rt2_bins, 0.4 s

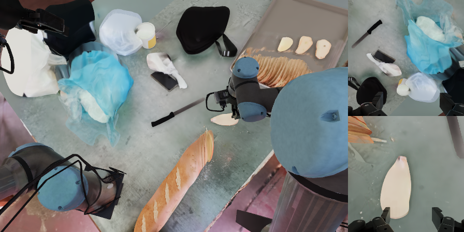R 456 -91 50, -1 -1 -100, 91 41 -1, 69. L 369 424 539, 45 1 -89, -2 100 0, 88. Camera 60 -13 892, 35 19 -92, 22 -97 -11

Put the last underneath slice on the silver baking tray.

0 125 128 128 128 128 125 52 128 128 128 128 128 128 0
